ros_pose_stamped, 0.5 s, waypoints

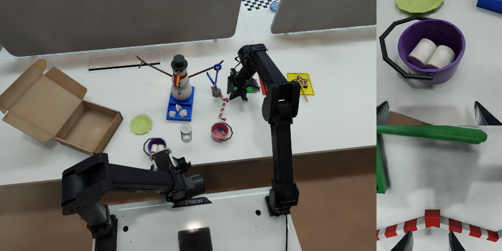R 477 -229 39, -2 34 -94, -100 -5 1, 34. L 191 84 46, 79 23 -57, 28 -96 0, 76. Camera -101 5 824, 49 -3 -87, -11 -99 -2
right_pose: {position: {x: 0.4774, y: -0.2294, z: 0.0393}, orientation: {x: -0.715, y: 0.677, z: 0.128, w: 0.118}}
right_gripper: {position: 0.0337}
left_pose: {position: {x: 0.1909, y: 0.0843, z: 0.0465}, orientation: {x: -0.878, y: -0.126, z: -0.457, w: 0.066}}
left_gripper: {position: 0.0756}

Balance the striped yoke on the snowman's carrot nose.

right_pose: {position: {x: 0.4780, y: -0.2212, z: 0.0151}, orientation: {x: -0.715, y: 0.677, z: 0.131, w: 0.115}}
right_gripper: {position: 0.0333}
left_pose: {position: {x: 0.1909, y: 0.0842, z: 0.0465}, orientation: {x: -0.878, y: -0.126, z: -0.456, w: 0.066}}
left_gripper: {position: 0.0758}
